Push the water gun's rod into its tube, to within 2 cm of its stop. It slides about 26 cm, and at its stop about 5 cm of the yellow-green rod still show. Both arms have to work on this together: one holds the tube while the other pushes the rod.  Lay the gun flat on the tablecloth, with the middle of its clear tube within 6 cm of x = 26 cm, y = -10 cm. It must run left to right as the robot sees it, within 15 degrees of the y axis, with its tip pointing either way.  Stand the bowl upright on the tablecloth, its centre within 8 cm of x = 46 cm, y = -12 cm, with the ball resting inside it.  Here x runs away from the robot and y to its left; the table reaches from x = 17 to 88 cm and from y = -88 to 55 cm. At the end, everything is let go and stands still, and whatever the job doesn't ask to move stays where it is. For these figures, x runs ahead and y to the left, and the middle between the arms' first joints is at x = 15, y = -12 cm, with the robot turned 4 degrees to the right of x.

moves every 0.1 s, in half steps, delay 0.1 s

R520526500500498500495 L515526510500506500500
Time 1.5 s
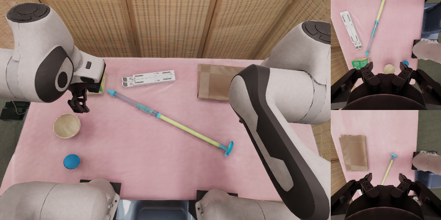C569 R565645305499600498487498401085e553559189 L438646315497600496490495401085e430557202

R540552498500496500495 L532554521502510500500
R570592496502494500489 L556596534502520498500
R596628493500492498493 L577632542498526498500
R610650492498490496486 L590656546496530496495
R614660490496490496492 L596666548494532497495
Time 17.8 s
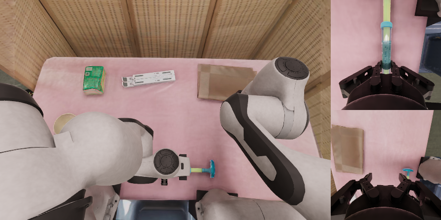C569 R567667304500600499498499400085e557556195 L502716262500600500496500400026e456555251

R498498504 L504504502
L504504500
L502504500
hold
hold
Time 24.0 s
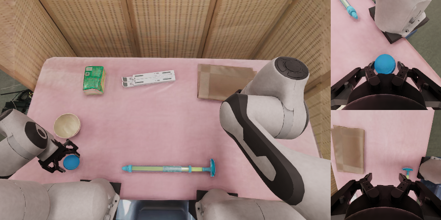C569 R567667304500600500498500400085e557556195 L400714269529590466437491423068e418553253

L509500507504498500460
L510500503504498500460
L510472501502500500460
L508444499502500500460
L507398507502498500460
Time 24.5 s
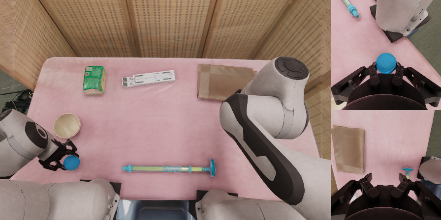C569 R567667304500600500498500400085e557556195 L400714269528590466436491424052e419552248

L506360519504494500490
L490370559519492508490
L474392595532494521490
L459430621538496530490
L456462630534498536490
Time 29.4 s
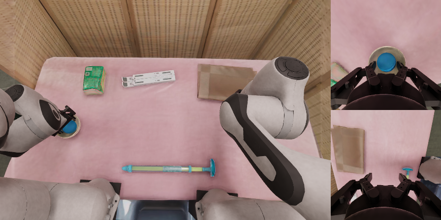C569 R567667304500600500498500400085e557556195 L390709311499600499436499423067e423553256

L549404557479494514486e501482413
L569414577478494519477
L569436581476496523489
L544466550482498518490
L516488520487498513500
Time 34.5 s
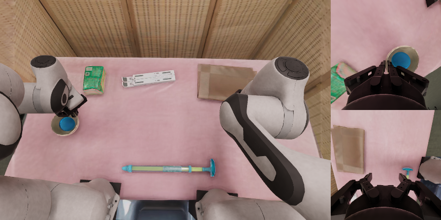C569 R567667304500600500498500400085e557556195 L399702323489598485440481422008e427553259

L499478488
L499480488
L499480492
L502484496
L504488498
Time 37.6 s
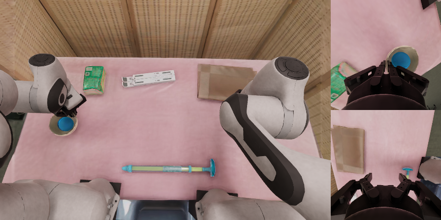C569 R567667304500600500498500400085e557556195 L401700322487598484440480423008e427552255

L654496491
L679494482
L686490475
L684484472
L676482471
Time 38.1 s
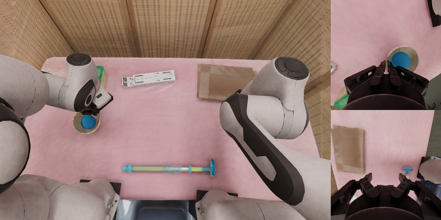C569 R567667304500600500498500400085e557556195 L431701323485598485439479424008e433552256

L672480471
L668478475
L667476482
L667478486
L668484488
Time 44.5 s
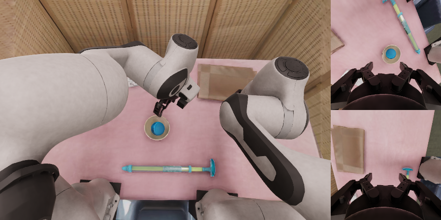C569 R567667304500600500498500400085e557556195 L503677318487598484439480423085e445552250

hold
hold
hold
hold
hold
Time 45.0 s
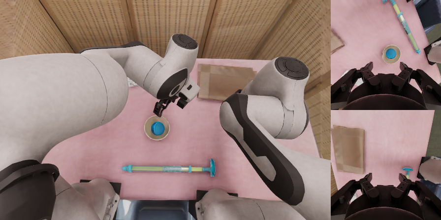C569 R567667304500600500498500400085e557556195 L503677318487598484439479423085e445552250

hold
hold
hold
hold
hold
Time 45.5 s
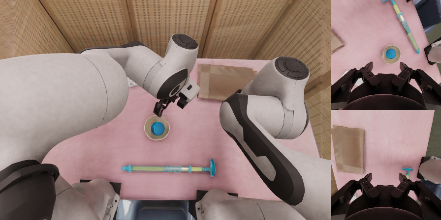C569 R567667304500600500498500400085e557556195 L503677318487598484439479423085e445552250

done
